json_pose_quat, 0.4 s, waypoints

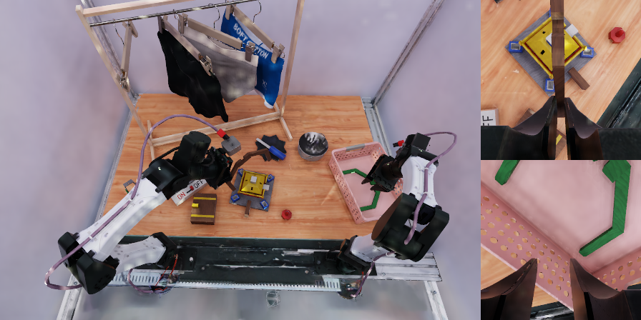R 252 -405 109, 32 4 -95, -55 -80 -22, 31. L 212 88 230, 41 -67 -62, -79 -60 11, 8. Camera -165 40 956, 51 2 -86, 2 -100 -1
{"right": {"position": [0.252, -0.405, 0.109], "rotation": [0.070, -0.938, 0.306, -0.147], "gripper": 0.031}, "left": {"position": [0.212, 0.088, 0.230], "rotation": [0.241, 0.815, -0.379, 0.366], "gripper": 0.008}}

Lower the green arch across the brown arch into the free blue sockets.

{"right": {"position": [0.235, -0.454, 0.071], "rotation": [-0.014, -0.962, 0.244, -0.125], "gripper": 0.030}, "left": {"position": [0.227, 0.071, 0.194], "rotation": [0.168, 0.834, -0.436, 0.295], "gripper": 0.000}}
